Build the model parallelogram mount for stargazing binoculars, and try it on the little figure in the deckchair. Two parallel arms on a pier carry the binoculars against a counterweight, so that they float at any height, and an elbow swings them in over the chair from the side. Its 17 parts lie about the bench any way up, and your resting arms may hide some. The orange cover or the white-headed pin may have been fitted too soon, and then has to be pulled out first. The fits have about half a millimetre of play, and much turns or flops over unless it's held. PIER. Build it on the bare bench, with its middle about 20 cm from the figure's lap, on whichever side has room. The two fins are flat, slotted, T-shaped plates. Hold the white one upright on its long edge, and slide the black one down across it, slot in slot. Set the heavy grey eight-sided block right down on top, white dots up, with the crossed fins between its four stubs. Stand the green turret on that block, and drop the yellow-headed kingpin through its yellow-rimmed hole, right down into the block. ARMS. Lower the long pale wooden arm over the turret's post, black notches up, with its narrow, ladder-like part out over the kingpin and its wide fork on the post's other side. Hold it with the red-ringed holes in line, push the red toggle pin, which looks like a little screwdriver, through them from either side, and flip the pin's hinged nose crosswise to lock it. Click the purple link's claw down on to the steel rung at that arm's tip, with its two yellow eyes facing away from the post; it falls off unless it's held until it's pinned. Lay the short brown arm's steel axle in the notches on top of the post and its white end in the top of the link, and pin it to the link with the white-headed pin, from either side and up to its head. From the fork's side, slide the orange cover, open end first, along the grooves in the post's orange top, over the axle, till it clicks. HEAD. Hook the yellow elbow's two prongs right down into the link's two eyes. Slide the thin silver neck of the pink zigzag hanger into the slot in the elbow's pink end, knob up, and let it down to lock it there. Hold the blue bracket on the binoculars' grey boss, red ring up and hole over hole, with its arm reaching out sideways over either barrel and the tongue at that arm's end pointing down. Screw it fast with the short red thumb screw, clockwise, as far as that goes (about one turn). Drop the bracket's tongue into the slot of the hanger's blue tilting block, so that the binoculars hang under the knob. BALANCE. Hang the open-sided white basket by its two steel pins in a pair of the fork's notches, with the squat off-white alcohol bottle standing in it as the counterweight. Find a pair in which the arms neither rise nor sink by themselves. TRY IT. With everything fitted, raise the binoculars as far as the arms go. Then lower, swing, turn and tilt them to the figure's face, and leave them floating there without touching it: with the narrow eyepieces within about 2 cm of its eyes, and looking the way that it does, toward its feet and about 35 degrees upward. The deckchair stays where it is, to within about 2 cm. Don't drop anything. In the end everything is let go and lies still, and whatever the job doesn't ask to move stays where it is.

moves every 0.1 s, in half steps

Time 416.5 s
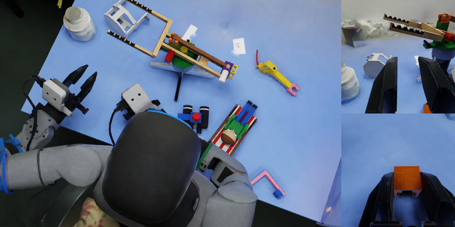C577 R471749322447551568578499562027e532716266 L456706324560502580580499440022e414674264

R501478502
R501466502
R503462503
R503452503
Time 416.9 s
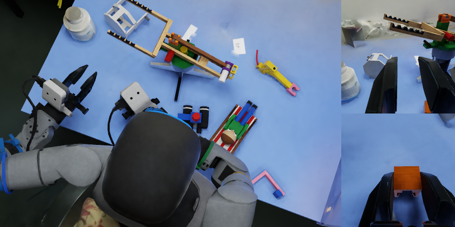C577 R471744322446551567578499563027e533715268 L456706324560502580580499440022e414674264

R506440504
R507414508499498503490
R510394509
R512378511498496501490
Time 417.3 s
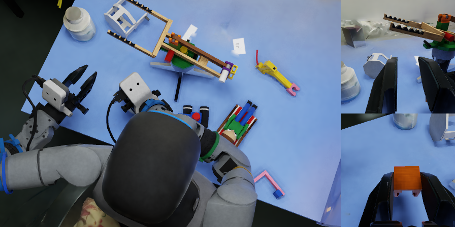C577 R472729323446550567577499564027e533712272 L456706324560502580580499440022e414674264

R511370509498494501490
R519372512498492501490
R524380515498490501490
R533402523496488501490
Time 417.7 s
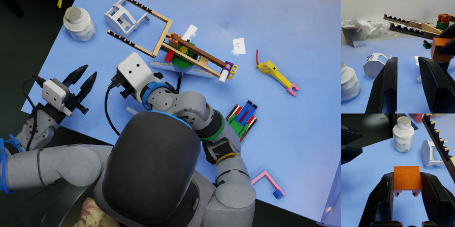C577 R474706326442549565573497568027e529705282 L456706324560502580580499440022e414674264

R535420528496484499490e540426554
R539448533494482500490e569426540
R534462533493482504490
R525478530494482508490
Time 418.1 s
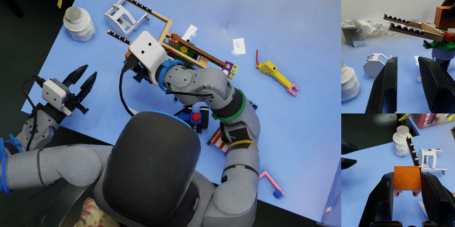C577 R480697330435552556564498576027e538693289 L456706324560502580580499440022e414674264

R529486536499486504490
R531492540501484502490
R531492542501482502490
R537496547503482501490
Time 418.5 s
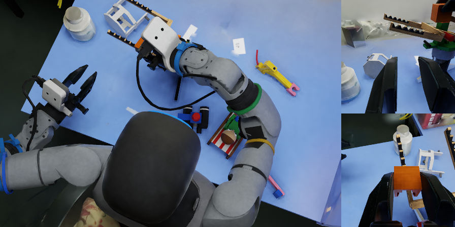C577 R484697336429553547555500583027e545686289 L456706324560502580580499440022e414674264

R540498550503480501490
R543506551503480501490
R543512551505482502490
R535512541505488502490
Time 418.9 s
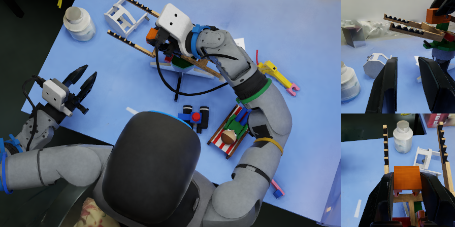C577 R490701342423553536544502590027e548682289 L456706324560502580580499440022e414674264

R528508533506492500490
R519496523504496501490
R512490515
R508484512
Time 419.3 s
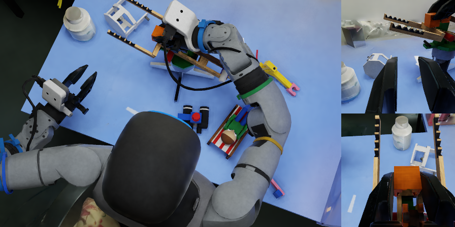C577 R492703344422553533540502592027e547682289 L456706324560502580580499440022e414674264

R508484510505504502490
R508484510505504502490
R506484511505504502490
R506486511
